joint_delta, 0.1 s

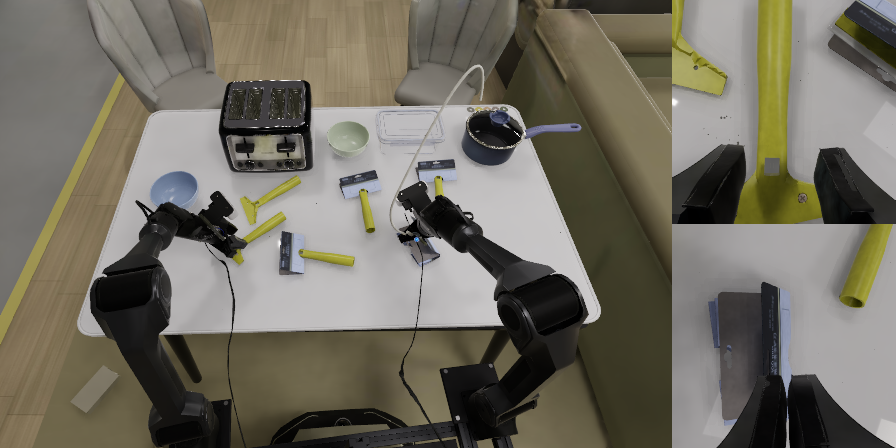R joints 14 100 -67 -25 42 12, 400 -230 108, 43 -16 -89, 31 -90 31, 0. L joints 5 115 -75 -43 49 92, 432 249 55, 28 -46 -84, -84 -55 3, 34. Camera -86 27 906, 54 -4 -84, -6 -100 0

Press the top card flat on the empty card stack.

R464532472604478413500 L502481482517525474501
